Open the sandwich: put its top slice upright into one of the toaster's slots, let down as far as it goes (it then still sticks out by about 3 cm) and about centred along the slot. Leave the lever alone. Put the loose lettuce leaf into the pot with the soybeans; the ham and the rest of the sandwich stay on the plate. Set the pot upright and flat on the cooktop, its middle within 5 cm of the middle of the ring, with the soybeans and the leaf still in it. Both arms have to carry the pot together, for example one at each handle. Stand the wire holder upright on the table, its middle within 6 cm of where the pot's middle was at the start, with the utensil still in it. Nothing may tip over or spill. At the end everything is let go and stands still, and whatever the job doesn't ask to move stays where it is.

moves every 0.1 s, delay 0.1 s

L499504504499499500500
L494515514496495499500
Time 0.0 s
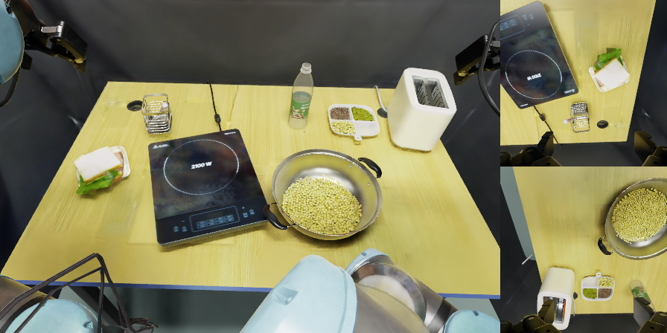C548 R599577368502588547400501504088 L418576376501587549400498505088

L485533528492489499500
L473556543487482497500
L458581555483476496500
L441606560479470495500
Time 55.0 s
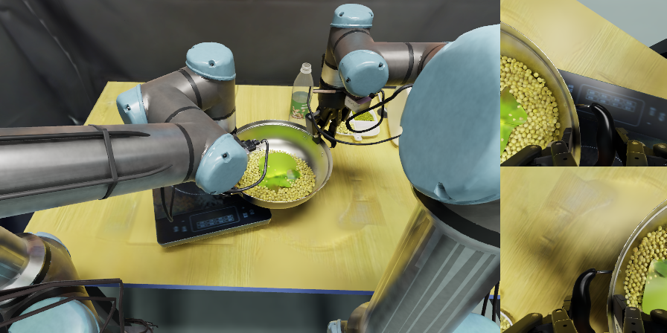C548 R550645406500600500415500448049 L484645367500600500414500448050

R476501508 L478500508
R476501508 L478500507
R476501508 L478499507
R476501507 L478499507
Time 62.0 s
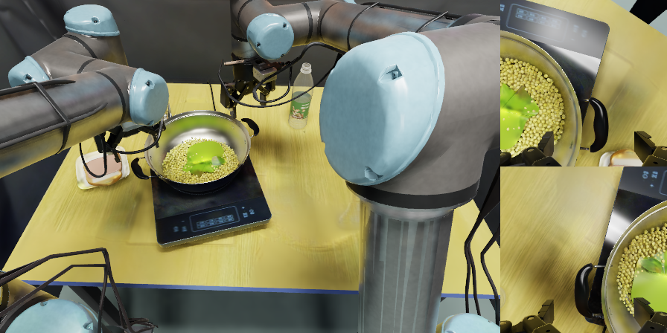C548 R501637422500600500415500448088 L436637382500600500414500448087

hold
R507497501500501501500
R527488503500503501500
R557475505501506502500
R593460503503510504500
R627446497504514505500
R608454495504512504500
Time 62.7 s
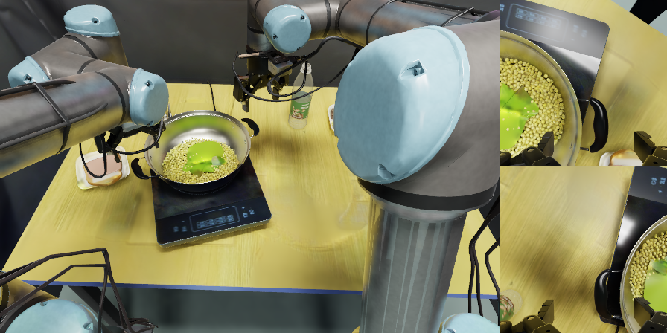C548 R516630423498600501412499453088 L436637382500600500414500448087

R626448484505515504500
R593463485503511503500
R614456472505514503500
R630452456506517503500
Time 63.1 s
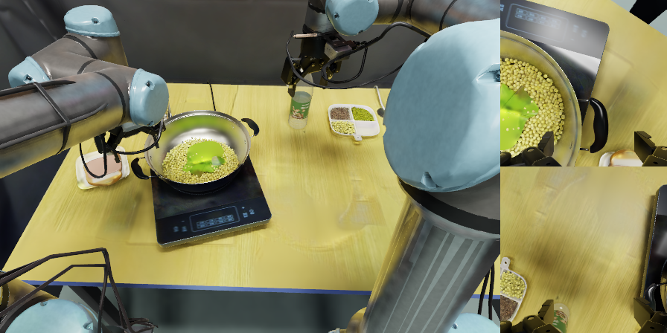C548 R543619421495600506407498463088 L436637382500600500414500448087

R608461460506515503500
R618458445507517503500
R585471456505513502500
R593470442506515501500
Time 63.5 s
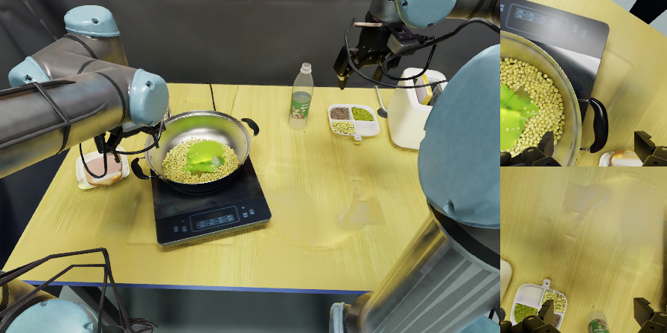C548 R574607409494599513403497477088 L436637382500600500414500448087

R595471429507517501500
R596473417509519500500
R574480432507515500500
R564485431507515499500
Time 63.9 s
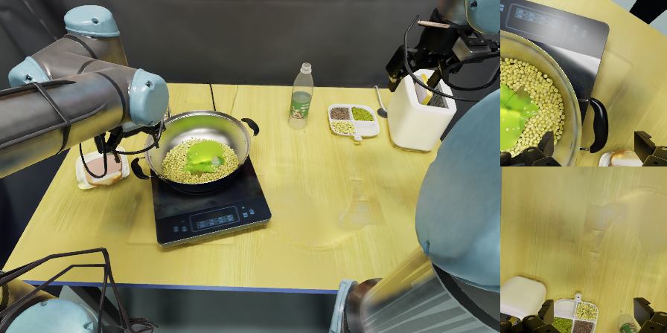C548 R594601394496598519401498489088 L436637382500600500414500448087

R552490437506514499500
R544493442505512498500
R533496454504510499500
R521499469503507499500
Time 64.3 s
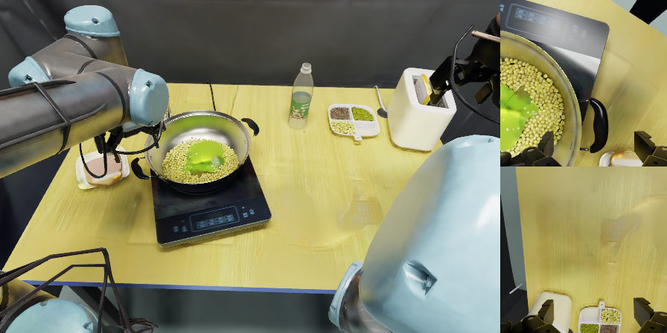C548 R607598380499597524400499500088 L436637382500600500414500448087

R512500481502504500500
R506501490
R503501495
R501501497
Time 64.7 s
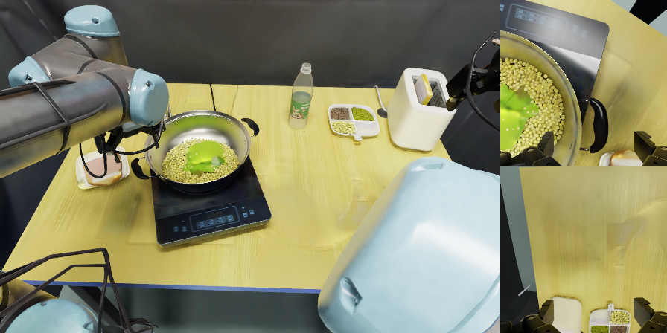C548 R609598375501597526400500503088 L436637382500600500414500448087

hold
hold
hold
hold
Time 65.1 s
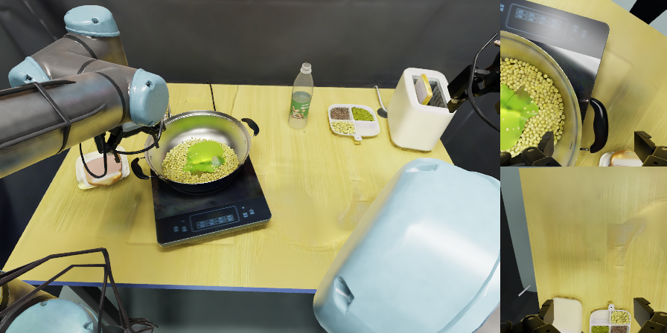C548 R610598375500597526400499503088 L436637383500600500414500448087

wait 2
L501498506
L502494521500503500500
L504489544500506500500
L504485570499510500500
L503485597499514500500
L500488619499517500500
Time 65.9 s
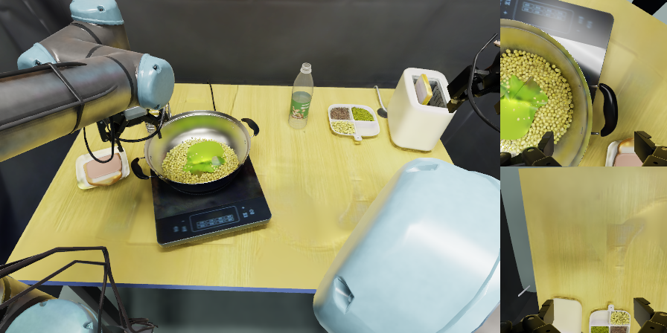C548 R609598375500597526400499503088 L437634394500600500412500453087

L495496636500519500500
L494500608500515500500
L488510612500516500500
L482518612500517500500
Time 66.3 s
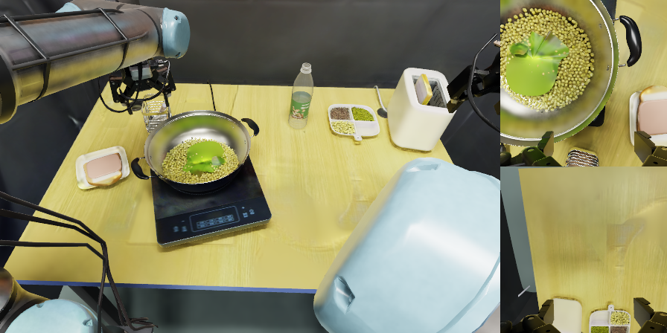C548 R609598375500597526400499503088 L436632423500600500406500467087

L476527615500518500500
L472532610500517500500
L472534595500515500500
L477529571500511500500
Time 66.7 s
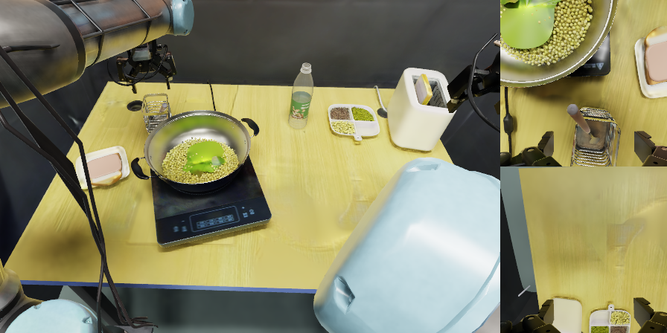C548 R609598375500597526400499503088 L431638450500600500402500480087

L483521546500507500500
L490514527499504500500
L494508514
L497505506
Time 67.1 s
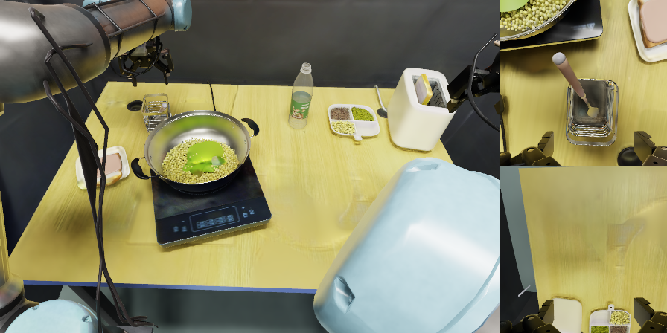C548 R609598375500597526400499503088 L427643461500600500401500486087

L498503503
L499502501
hold
hold
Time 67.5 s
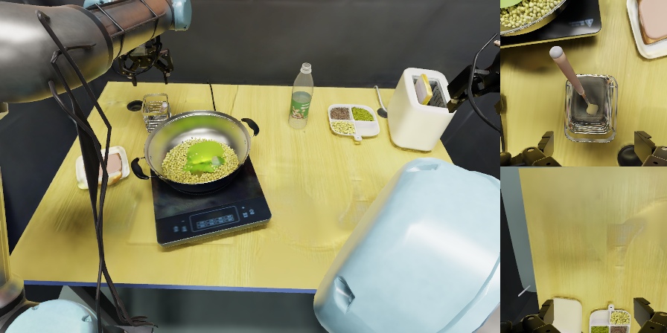C548 R609598375500597526400499503088 L427643461500600499401500487087

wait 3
L501505496501501500500
L501509493
L502514490501502500500
L502515488501503500500
L503517488500503500500
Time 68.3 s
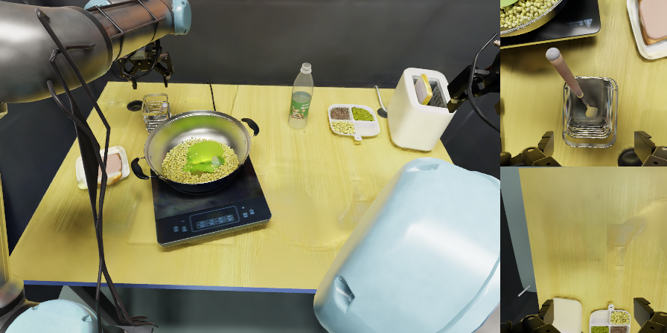C548 R610598375500597526400499503088 L427646460500600500401500487087

L503517487500503500500
L503518488
L503519490500503500500
L502520492
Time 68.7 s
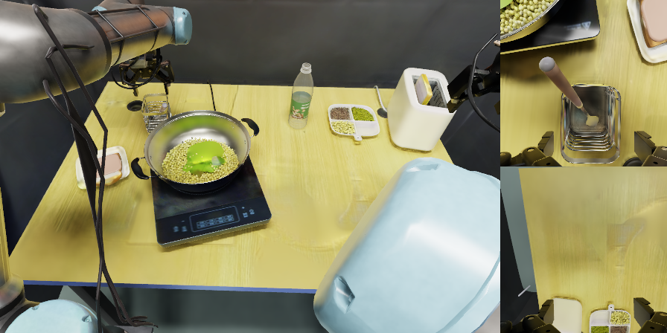C548 R610598375500597526400499503088 L427651457500600499401500490087

L502521495
L502516497
L502516498
L502517499
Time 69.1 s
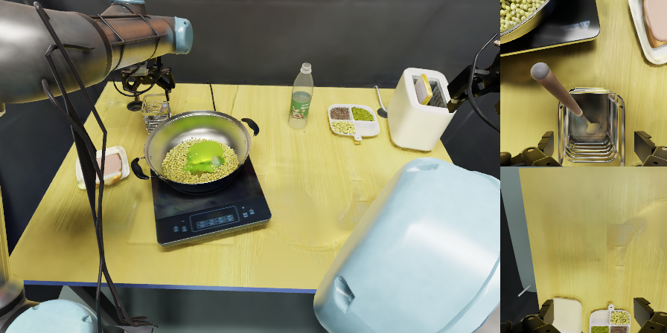C548 R610598375500597526400499503088 L427655456500600500400500491087

L501515499
L501512499
L501508500
L501505500500500500460
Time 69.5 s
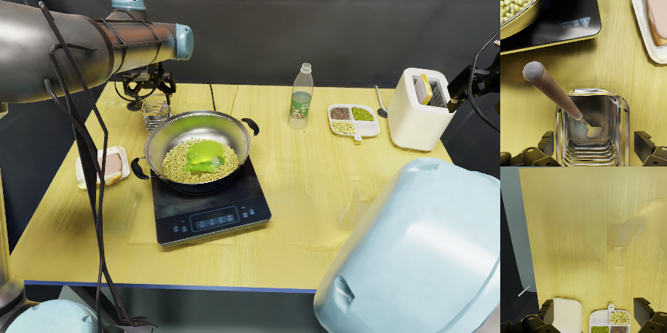C548 R610598375500597526400499503088 L427658456500600499400500491087

L501503500500500500460
L501502500500500500460
hold
L501501499500500500460
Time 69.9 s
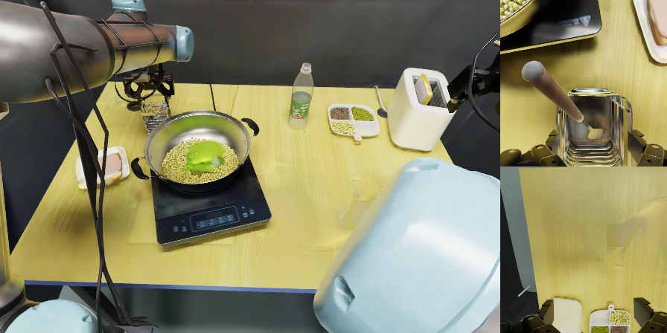C548 R610598375500597526400499503088 L427659456500600500400500491076

L501501499500500500460
L501501499500500500460
hold
hold
